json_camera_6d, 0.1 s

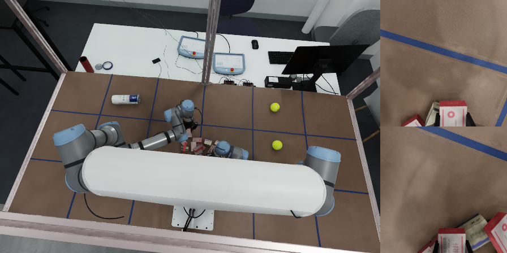R 170 203 1598, -8 27 96, -97 22 -14, 38. L -12 37 1674, 1 56 83, 98 -16 10, 38. Camera 1573, 1 -43 -90
{"right": {"position": [0.170, 0.203, 1.598], "rotation": [0.247, 0.938, -0.241, -0.966, 0.217, -0.143], "gripper": 0.038}, "left": {"position": [-0.012, 0.037, 1.674], "rotation": [-0.188, -0.810, 0.555, 0.982, -0.158, 0.102], "gripper": 0.038}}

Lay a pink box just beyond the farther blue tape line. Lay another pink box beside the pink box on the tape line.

{"right": {"position": [0.171, 0.199, 1.591], "rotation": [0.248, 0.939, -0.240, -0.965, 0.218, -0.145], "gripper": 0.024}, "left": {"position": [-0.012, 0.035, 1.667], "rotation": [-0.188, -0.810, 0.555, 0.982, -0.158, 0.102], "gripper": 0.025}}
